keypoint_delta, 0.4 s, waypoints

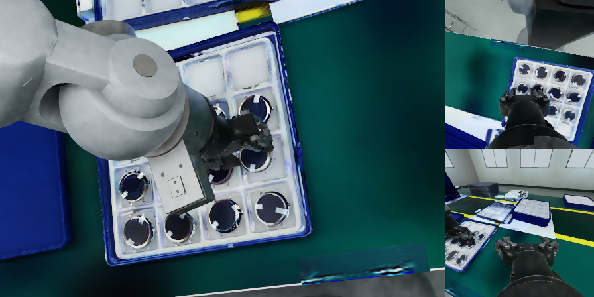R 96 531 195, -31 60 74, 92 -1 39, 102. L -175 652 115, 11 99 0, -94 11 -33, 45. Camera 697, -31 93 18, 95 32 0

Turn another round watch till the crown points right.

L519504500479496538467509462
